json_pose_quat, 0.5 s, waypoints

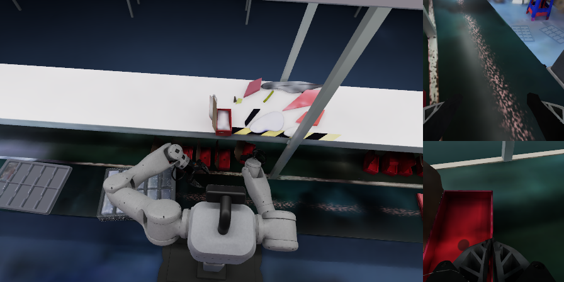R 541 -204 84, 74 -17 -66, -23 -97 -1, 3. L 316 77 150, -26 -71 -65, -94 34 1, 82. Camera -174 42 1321, 54 2 -84, 7 -100 2
{"right": {"position": [0.541, -0.204, 0.084], "rotation": [0.042, 0.904, -0.108, 0.412], "gripper": 0.003}, "left": {"position": [0.316, 0.077, 0.150], "rotation": [0.343, 0.523, -0.744, 0.237], "gripper": 0.082}}

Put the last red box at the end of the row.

{"right": {"position": [0.525, -0.185, 0.065], "rotation": [-0.001, 0.928, 0.002, 0.374], "gripper": 0.000}}
